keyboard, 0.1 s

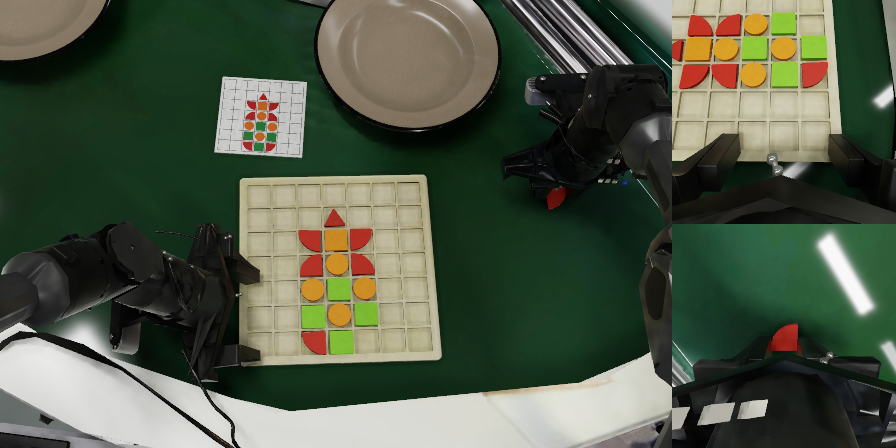R 307 848 383, 3 100 -1, -100 3 -8, 24. L -52 844 222, 50 86 5, 5 3 -100, 76. Camera 865, 5 93 36, 100 -5 0

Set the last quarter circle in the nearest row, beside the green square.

R> a9 r4 w3 x12 L> a1
